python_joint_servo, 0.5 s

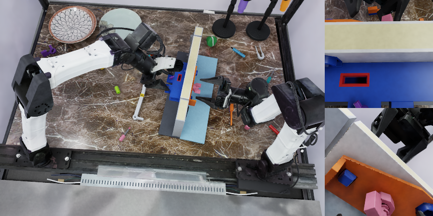R joints 22 105 20 86 -63 -44, 254 -154 144, 14 99 1, 71 -10 70, 64. L joints -48 116 99 -40 32 40, 268 -33 164, -10 -70 -71, -99 15 0, 59. Camera -156 -26 926, 39 1 -92, 6 -100 2
right.servo_j([0.391, 1.834, 0.355, 1.502, -1.105, -0.766])
right.gripper.move(0.064)
left.servo_j([-0.842, 2.031, 1.725, -0.703, 0.563, 0.702])
left.gripper.move(0.059)

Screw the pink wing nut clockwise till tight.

right.servo_j([0.394, 1.831, 0.357, 1.500, -1.101, -1.095])
left.gripper.move(0.047)
